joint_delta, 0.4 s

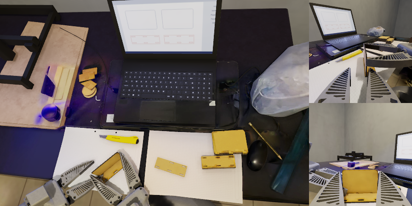R joints -38 -18 -106 -59 37 52 -30, 472 186 58, 69 72 7, 73 -69 1, 103. L joints 98 27 -15 -93 -15 -9 -51, 456 242 19, 69 -64 -33, -69 -72 -5, 50. Camera 377 -95 812, 39 20 -90, 15 -98 -15

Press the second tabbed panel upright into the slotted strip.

R508472494453485487478512 L501501501500501503499501
